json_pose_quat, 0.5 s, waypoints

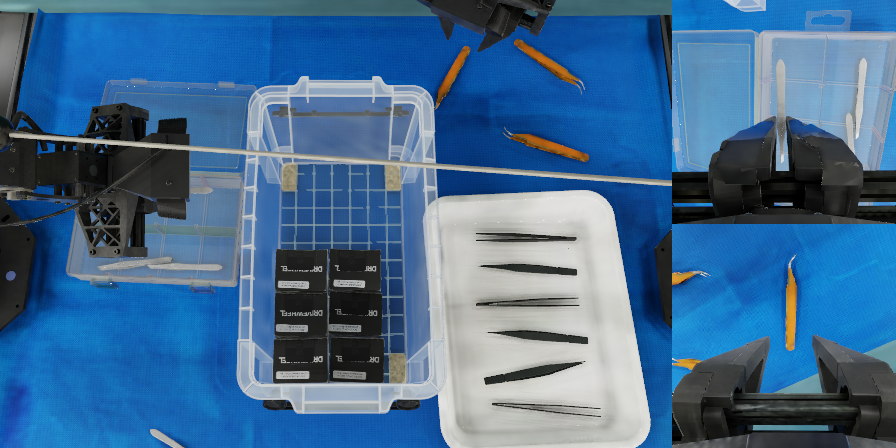R 290 -144 84, -17 9 -98, 46 89 0, 36. L 86 200 87, 22 -34 -91, -97 -3 -22, 6. Camera -163 -2 766, 30 2 -95, 2 -100 -1
{"right": {"position": [0.290, -0.144, 0.084], "rotation": [0.093, -0.234, -0.968, -0.022], "gripper": 0.036}, "left": {"position": [0.086, 0.200, 0.087], "rotation": [0.045, 0.687, -0.696, 0.203], "gripper": 0.006}}

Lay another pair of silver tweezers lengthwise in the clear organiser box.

{"right": {"rotation": [0.093, -0.233, -0.968, -0.021], "gripper": 0.035}, "left": {"position": [0.092, 0.195, 0.057], "rotation": [0.052, 0.671, -0.711, 0.206], "gripper": 0.000}}
